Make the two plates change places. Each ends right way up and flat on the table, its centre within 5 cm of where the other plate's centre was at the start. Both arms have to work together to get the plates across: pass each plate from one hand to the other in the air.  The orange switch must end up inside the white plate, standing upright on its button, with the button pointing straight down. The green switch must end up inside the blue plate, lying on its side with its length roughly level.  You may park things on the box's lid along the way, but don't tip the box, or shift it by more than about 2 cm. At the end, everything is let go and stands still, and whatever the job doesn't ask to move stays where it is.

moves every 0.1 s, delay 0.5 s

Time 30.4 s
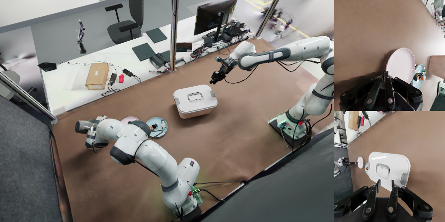C560 R587743456450584478576555535036e720647422 L407805384548583528571444542003e460681316

L501506503
L501506503
L501506503
L501506503
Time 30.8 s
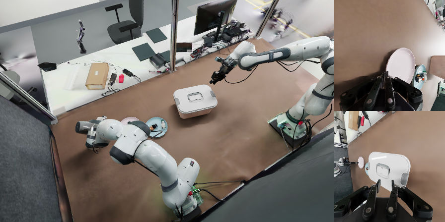C560 R587743456450584478576555535036e720647422 L406806384548583528572444542003e460683316

L501506503
L501506503
L501505503
L501505502
L502504501
L502504500
L502504500
L502504500
L502504500500500499514
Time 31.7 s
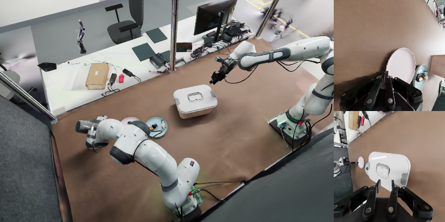C560 R587743456450584478576555535036e720647422 L406807384548584527573445541003e460683316

L502504500500500499513
L502503500500500499512
L501502500
hold
hold
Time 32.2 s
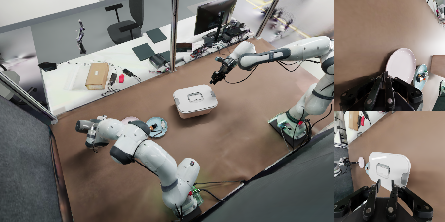C560 R587742456450584478576555535036e720647422 L406807384548584527573445541003e460684317

L500498499
L500498499
L500498499
L500498499
